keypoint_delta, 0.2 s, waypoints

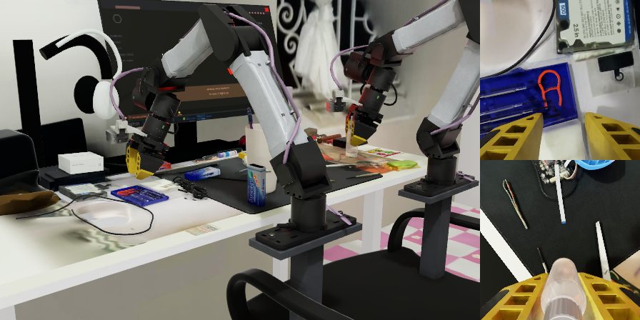R 283 276 1298, -39 92 -3, -7 0 100, 27. L -240 321 1175, -42 89 -17, -53 -9 84, 39. Camera 366, 0 24 97, 100 0 0

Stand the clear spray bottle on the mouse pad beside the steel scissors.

R500500500499500511501500489 L501506499503503491509497484
